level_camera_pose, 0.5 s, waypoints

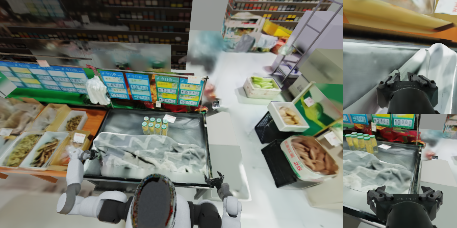R 316 1127 336, -15 56 81, 98 -2 19, 102. L -701 1297 552, 1 90 43, 2 -43 90, 22. Camera 1323, 1 77 63, 100 -1 0
R579782334485556581598498519102 L325824388501590543502457590022

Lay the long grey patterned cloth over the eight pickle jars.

L325826386501591542502458591000
